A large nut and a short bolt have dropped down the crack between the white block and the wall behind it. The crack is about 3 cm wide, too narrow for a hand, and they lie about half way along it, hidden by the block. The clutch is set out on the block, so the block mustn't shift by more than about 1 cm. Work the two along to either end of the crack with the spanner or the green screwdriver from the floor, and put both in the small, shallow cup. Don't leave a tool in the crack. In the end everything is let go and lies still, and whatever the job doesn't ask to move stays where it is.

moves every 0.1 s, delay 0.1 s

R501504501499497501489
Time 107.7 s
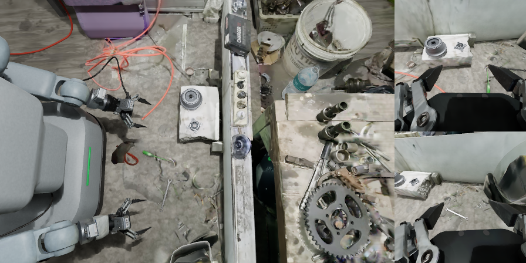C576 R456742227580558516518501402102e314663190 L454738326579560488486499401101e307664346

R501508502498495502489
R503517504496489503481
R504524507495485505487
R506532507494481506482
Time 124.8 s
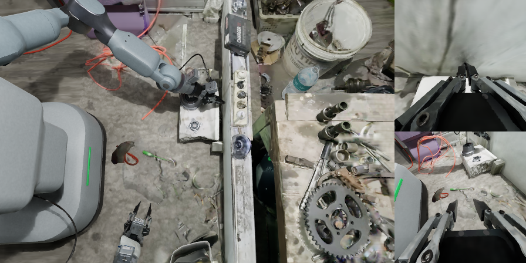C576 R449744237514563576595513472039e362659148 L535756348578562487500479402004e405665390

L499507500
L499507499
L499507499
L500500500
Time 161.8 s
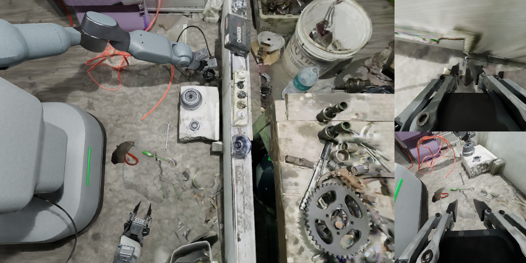C576 R449744237514563576595513472039e362659148 L529788399554584508515500401025e414673377

L507505501
L507506503
L503507504
L500507504
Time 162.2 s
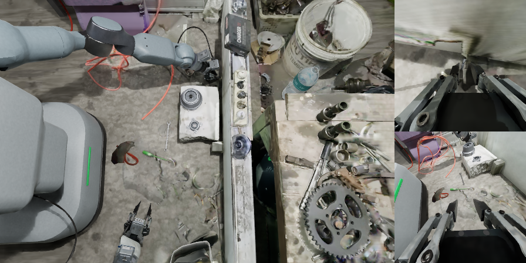C576 R449744237514563576595513472039e362659148 L532790399555583507514499401025e419674373

L499506503
L499504502
L500501501500499500475
L500501501500499500475
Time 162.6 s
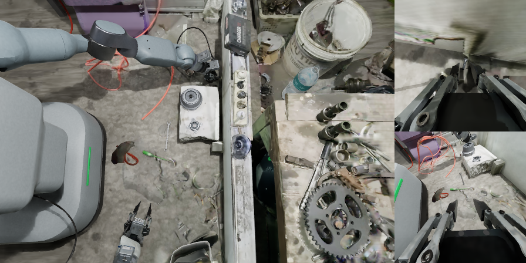C576 R449744237514563576595513472039e362659148 L532792399555583508515500401025e421674370

L500501500500500500486
hold
hold
hold
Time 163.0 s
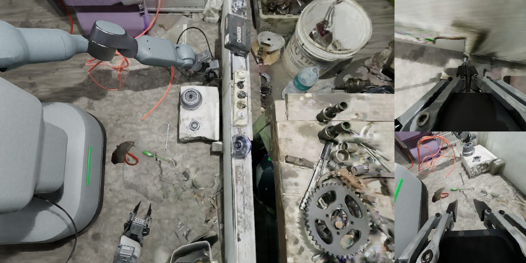C576 R449744237514563576595513472039e362659148 L532793400554583508515500401005e421674369

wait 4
L498496499
L495491499
L485483501
L477477500
L467477497499502501496
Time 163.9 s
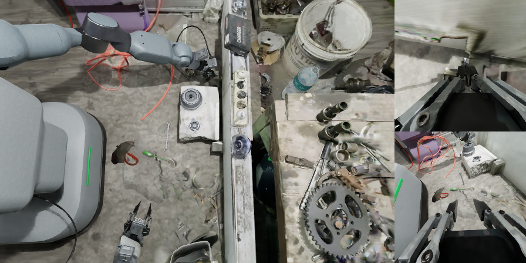C576 R449744237514563576595513472039e362659148 L527788401554584509516501401005e413672378

L461480495499503503496
L457487501499504508496
L457493507498506511496
L460495511498507512496
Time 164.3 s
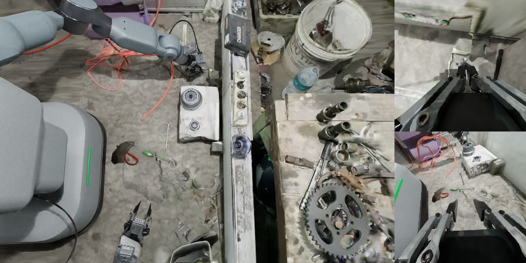C576 R449744237514563576595513472039e362659148 L511782402547588506512500401005e398666392

L458499515499506514496
L470500511500504511496
L482498508500503507496
L492499503500502503496
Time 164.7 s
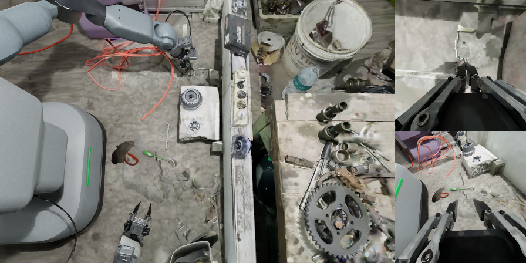C576 R449744237514563576595513472039e362659148 L497783406532595501504500400005e395660397

L497499504
L499499503
L500499502
L500499502
L500499502
L500499502
hold
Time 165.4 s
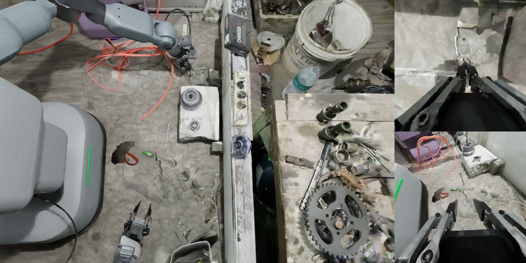C576 R449744237514563576595513472039e362659148 L496783407530595501503500400005e396659397

hold
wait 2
L499507503
L498513505
L497518503
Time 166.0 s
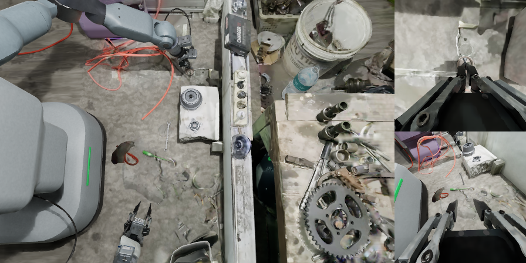C576 R449744237514563576595513472039e362659148 L496784408530595501503500400005e396660397

L498519502
L499512501499500500514
L499505501500499500507e507497500
L500501502e506495502
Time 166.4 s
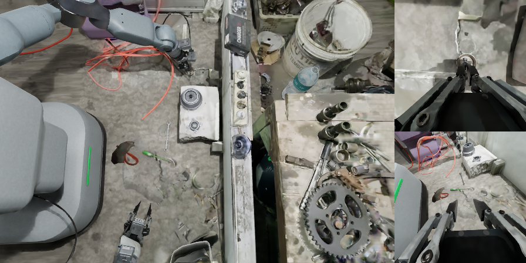C576 R449744237514563576595513472039e362659148 L495790408530595500502499400006e398663394

hold
hold
hold
hold
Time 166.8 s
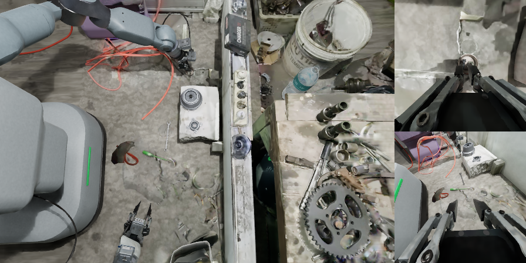C576 R449744237514563576595513472039e362659148 L495790409530595501503500400012e399661395

hold
L500494500
L500487500
L499474500500501500533
L498464499499501500533
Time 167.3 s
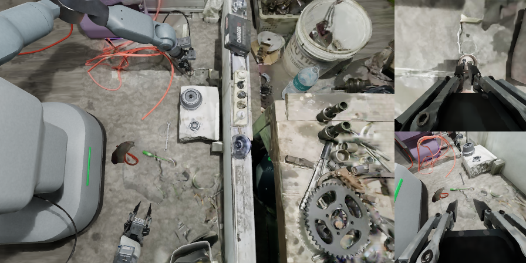C576 R449744237514563576595513472039e362659148 L495786409530595501503500400016e397658397

L496460498500500500539
L495460497500500500523
L496471493499501500512e492474514
L497480496e497478510
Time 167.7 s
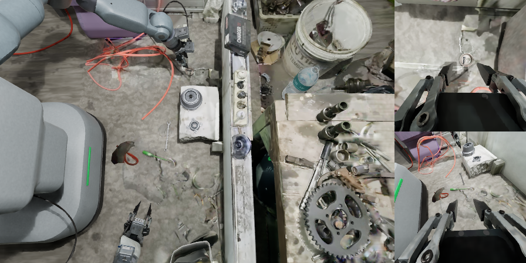C576 R449744237514563576595513472039e362659148 L493772409530595501504500400057e392650403

L497492498
L499498498
hold
hold
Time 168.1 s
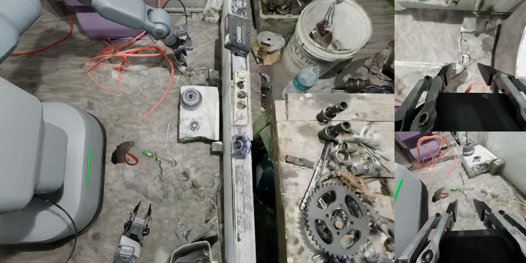C576 R449744237514563576595513472039e362659148 L492767409530595501503500400059e391645406

hold
hold
hold
hold
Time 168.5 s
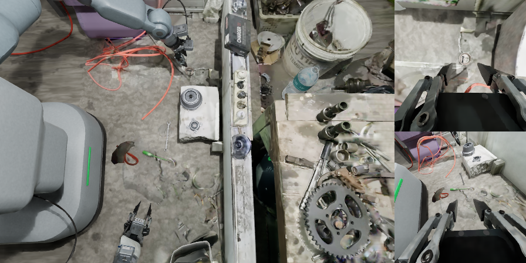C576 R449744237514563576595513472039e362659148 L492767408530595501503500400059e391645406

hold
hold
hold
hold
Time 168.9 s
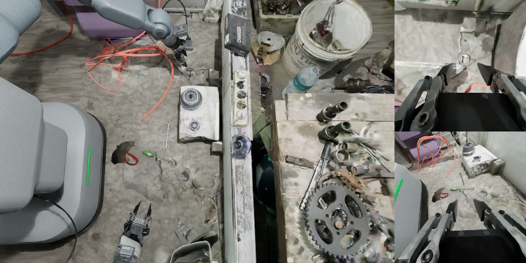C576 R449744237514563576595513472039e362659148 L492767408530595501503500400059e391645406

hold
hold
hold
hold
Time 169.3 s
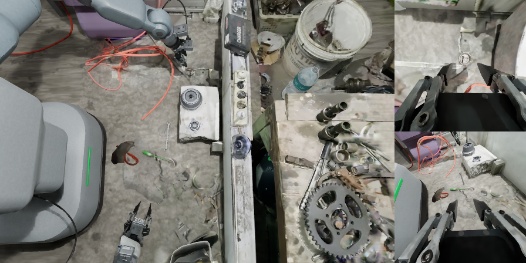C576 R449744237514563576595513472039e362659148 L492767408530595501503500400059e391645406

done
